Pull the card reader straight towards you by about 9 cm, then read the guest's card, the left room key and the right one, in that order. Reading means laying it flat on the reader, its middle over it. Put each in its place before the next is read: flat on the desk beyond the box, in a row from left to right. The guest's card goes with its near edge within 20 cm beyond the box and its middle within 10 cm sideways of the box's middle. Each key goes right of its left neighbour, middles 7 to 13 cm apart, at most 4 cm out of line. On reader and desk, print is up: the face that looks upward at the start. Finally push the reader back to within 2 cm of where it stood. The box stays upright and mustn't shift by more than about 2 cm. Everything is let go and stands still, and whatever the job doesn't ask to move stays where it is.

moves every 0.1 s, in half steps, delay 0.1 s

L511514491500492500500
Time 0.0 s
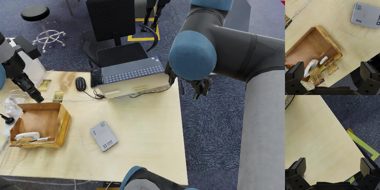C554 R536612331500600500577500436085 L411611328501600499576499436085

L525526481500484500500
L548554462500468500500
L563572451499460502500
L576592438499450502500
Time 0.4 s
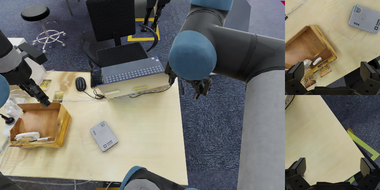C554 R536612331500600500577500436085 L417617324501600499584499446085

L582596437499448502500
L583602436500446500500
L582602437499448502500
L580604436499450502500
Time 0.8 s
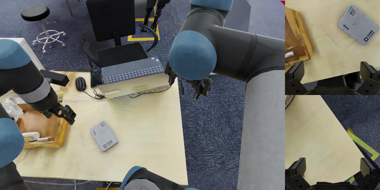C554 R536612331500600500577500436085 L430631314501600499596499471085

L580604436499450502500
L581606442500446500500
L582606447501444503500
L587608465501436503500
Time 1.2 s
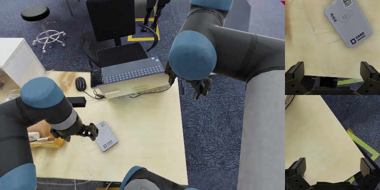C554 R536612331500600500577500436085 L447652302501600500600499508085

L591608477501430503500
L584600509499428502500
L576590530499432502500
L546570539499456502500
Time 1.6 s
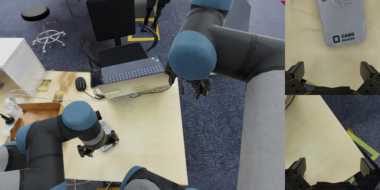C554 R536612331500600500577500436085 L463670300501600500587499549085

L527554528499478502500
L504528512
L499514504
L496502499
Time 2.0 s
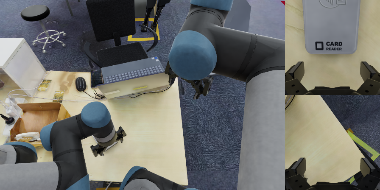C554 R536612331500600500577500436085 L469678305501600500579500561085

L496502499
L496502499
hold
L498520499
L498538499
L498550499
L498548499
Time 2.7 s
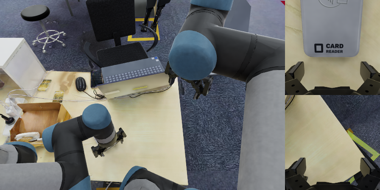C554 R536612331500600500577500436085 L468682305500600500579500561085

L495530504
L490514510
L487500515
L486498517
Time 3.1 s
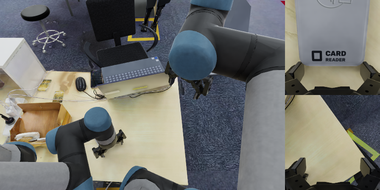C554 R536612331500600500577500436085 L467687306500600500579500561085

L490496510
L497496505
L502496501500500500486
L503496499500500500486
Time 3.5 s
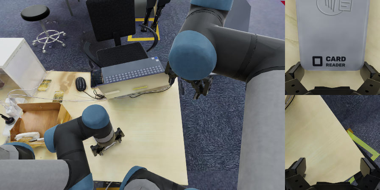C554 R536612331500600500577500436085 L466686308500600500579500561084

L503496499500500500487
hold
hold
hold
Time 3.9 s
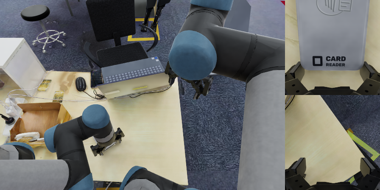C554 R536612331500600500577500436085 L466686308500600499579500561083

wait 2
L501496484
L501494467
L503496439
L502498423
L501502413
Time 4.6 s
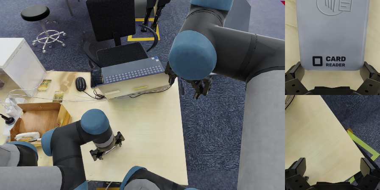C554 R536612331500600500577500436085 L466685301500600500579500561083

L500502415
L500502432
L500502447
L498502474502500501514
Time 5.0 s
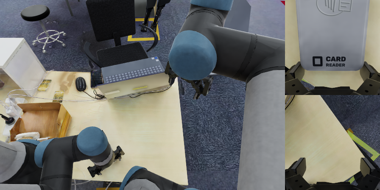C554 R536612331500600500577500436085 L467685287500600500579500561083

L496506488
L496504499
L496504499
L496502499
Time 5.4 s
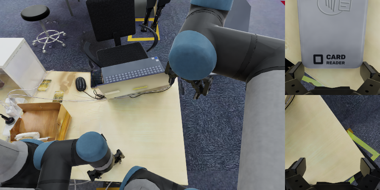C554 R536612331500600500577500436085 L467685285500600500579500561085

L496504499
L497502501
hold
hold
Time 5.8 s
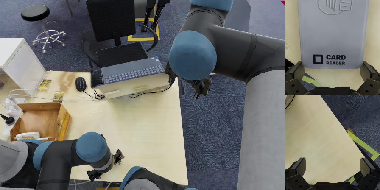C554 R536612331500600500577500436085 L467685285500600500579500561085

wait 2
L505484493
L509466487
L497432505501502498500
L478410529501506498500
L448408569499512497500
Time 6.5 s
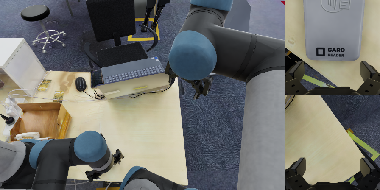C554 R536612331500600500577500436085 L466678285500600500580500560085

L429422589498514499500
L413438605498516499493
L412440607500518500493
L412444607501518498491
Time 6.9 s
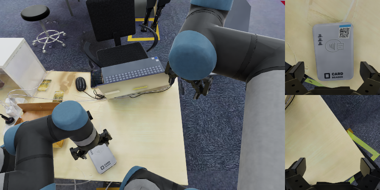C554 R536612331500600500577500436085 L456666298500600500584500554084

L411446609500518500500
L409450607500518500495
L408452609500520500500
L408454609500520500495
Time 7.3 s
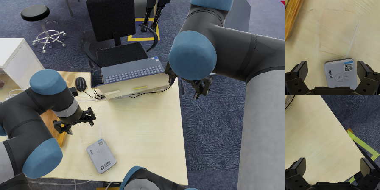C554 R536612331500600500577500436085 L437655320500600500590500543074

L408454609500518500500
L407460611500518500485
L407464611500518500488
L405474614500520500489
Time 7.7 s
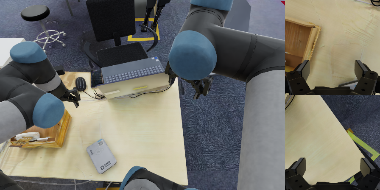C554 R536612331500600500577500436085 L420648339500600500595500532063

L405480614500520500500
L403498613500520500500
L403512613500518500500
L409524607498516499500
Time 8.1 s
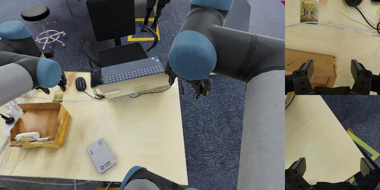C554 R536612331500600500577500436085 L403645359500600500598500520058

L415528602500516500500
L439528572500510500500
L454528549501506498500
L479516520
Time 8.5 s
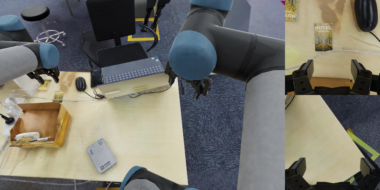C554 R536612331500600500577500436085 L390650375500600500599500512058

L490508510
hold
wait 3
L497522505
L493544507
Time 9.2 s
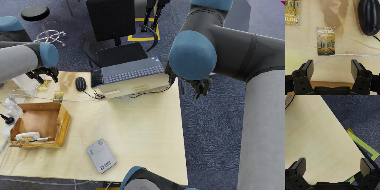C554 R536612331500600500577500436085 L388652377501600500599499511058

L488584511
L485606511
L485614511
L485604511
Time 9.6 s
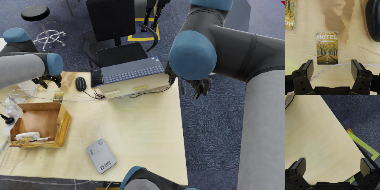C554 R536612331500600500577500436085 L386666379501600500599499511058

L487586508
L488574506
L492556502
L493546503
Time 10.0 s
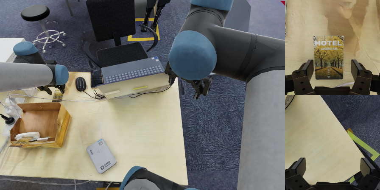C554 R536612331500600500577500436085 L383681381501600500599499511058

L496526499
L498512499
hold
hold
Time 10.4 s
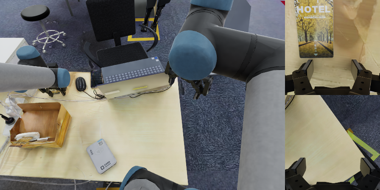C554 R536612331500600500577500436085 L383685382501600500599499511058

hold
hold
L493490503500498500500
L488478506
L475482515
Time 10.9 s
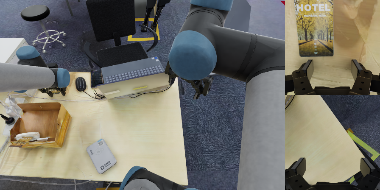C554 R536612331500600500577500436085 L383685381501600500599499511058

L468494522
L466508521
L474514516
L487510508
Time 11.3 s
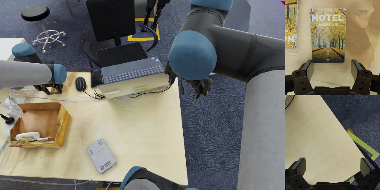C554 R536612331500600500577500436085 L377684384501600500599499512058

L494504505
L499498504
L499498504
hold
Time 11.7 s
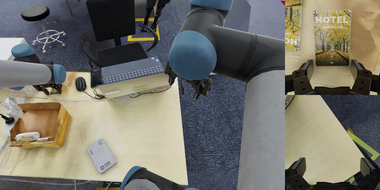C554 R536612331500600500577500436085 L376685385501600500599499512058

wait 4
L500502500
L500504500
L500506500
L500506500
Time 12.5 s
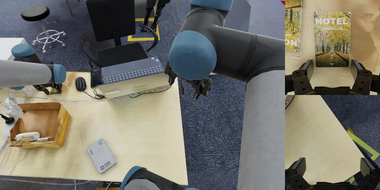C554 R536612331500600500577500436085 L376685385501600500599499512058

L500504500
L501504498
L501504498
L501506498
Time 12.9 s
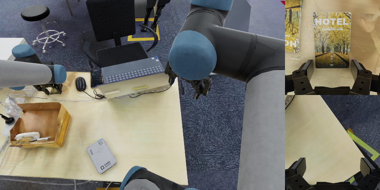C554 R536612331500600500577500436085 L376686385501600500599499512058

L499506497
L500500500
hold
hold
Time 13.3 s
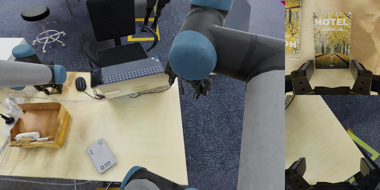C554 R536612331500600500577500436085 L376686386501600500599499512058

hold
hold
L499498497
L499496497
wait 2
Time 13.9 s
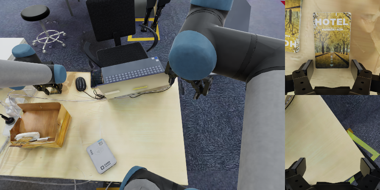C554 R536612331500600500577500436085 L376686385501600500599499512058

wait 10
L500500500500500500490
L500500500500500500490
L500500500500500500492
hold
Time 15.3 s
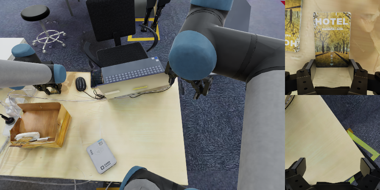C554 R536612331500600500577500436085 L376685385501600500599499512049

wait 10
L503480499500500500491
L506460499500500500491
L519422486500498500491
L533400477
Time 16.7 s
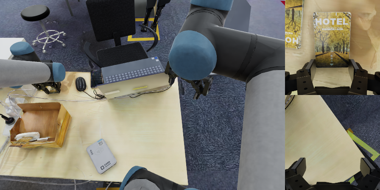C554 R536612331500600500577500436085 L376683385501600500599499512049

L554386452502492501490
L567390437502490501490
L578394425502488501490
L579398423501488498490
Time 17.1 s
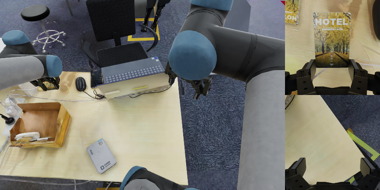C554 R536612331500600500577500436085 L386663376500600500599500517049

L587414416501488498490
L589426409501486498490
L598450400502484501490
L599464395502482501490
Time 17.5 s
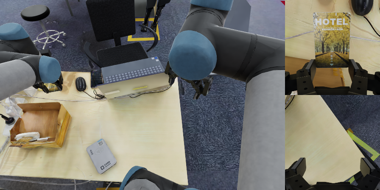C554 R536612331500600500577500436085 L401648360501600500597499525049

L602488393500482500490
L600498394500482500490
L601514392500482500490
L599520391500482500490
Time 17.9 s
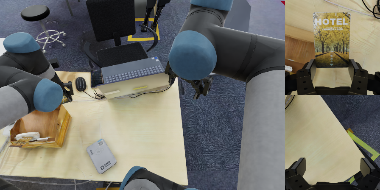C554 R536612331500600500577500436085 L417646343501600500594500534049

L598528393500482500490
L597532394500482500490
L595538393500482500490
L595542393500482500490
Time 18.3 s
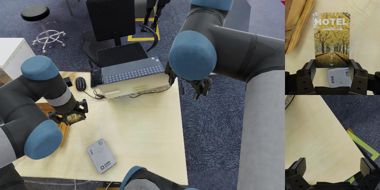C554 R536612331500600500577500436085 L436651321500600500589500546049

L591550395501484498490
L590558397501484498490
L585566401501484498490
L583570404500484500490
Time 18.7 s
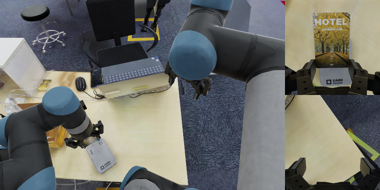C554 R536612331500600500577500436085 L453661302500600500584500555049

L558578433500490500490
L534582461
L512566489
L506546495
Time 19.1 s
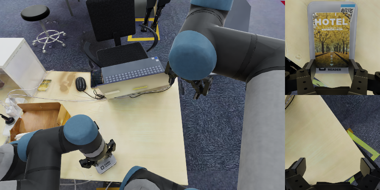C554 R536612331500600500577500436085 L462673292500600500580500560049

L503520499
L501508498
hold
hold
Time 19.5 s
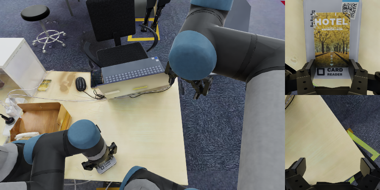C554 R536612331500600500577500436085 L462679291500600500580500560049

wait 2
L503500499500498500514
L503500499500498500508
L495500511500498500508
L487500523
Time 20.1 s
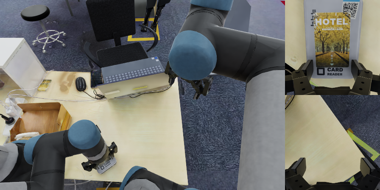C554 R536612331500600500577500436085 L462679291500600500580500560058

L476500535
L472500541
L474500538
L478500531
